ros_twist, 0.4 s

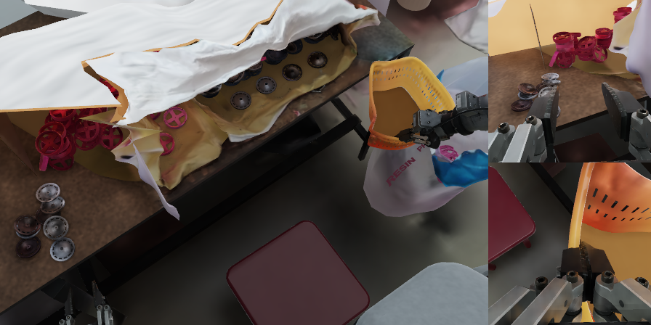R 387 -441 69, 44 39 -81, 80 -58 16, 3. L 421 345 191, 94 -22 -27, -24 -97 -3, 39. Camera 115 174 1124, 36 -23 -91, -53 -85 0

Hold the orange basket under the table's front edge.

right_twist: {linear: {x: -0.057, y: 0.115, z: -0.055}, angular: {x: -0.01, y: 0.00, z: 0.16}}
right_gripper: {position: 0.000}
left_twist: {linear: {x: 0.000, y: 0.000, z: -0.001}, angular: {x: 0.00, y: 0.00, z: 0.00}}
left_gripper: {position: 0.037}
